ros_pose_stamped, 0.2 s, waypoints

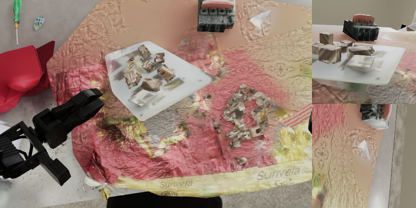R 369 -338 172, 78 21 -59, 26 -97 0, 103. L 350 203 85, 70 -64 -32, -39 4 -92, 34. Camera 164 14 846, 24 5 -97, 10 -99 -2
right_pose: {position: {x: 0.3689, y: -0.3383, z: 0.1715}, orientation: {x: -0.884, y: -0.118, z: -0.448, w: 0.059}}
right_gripper: {position: 0.1030}
left_pose: {position: {x: 0.3502, y: 0.2033, z: 0.0846}, orientation: {x: -0.413, y: 0.700, z: -0.557, w: 0.170}}
left_gripper: {position: 0.0337}

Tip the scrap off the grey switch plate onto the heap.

left_pose: {position: {x: 0.3321, y: 0.1872, z: 0.0654}, orientation: {x: -0.382, y: 0.715, z: -0.557, w: 0.181}}
left_gripper: {position: 0.0266}
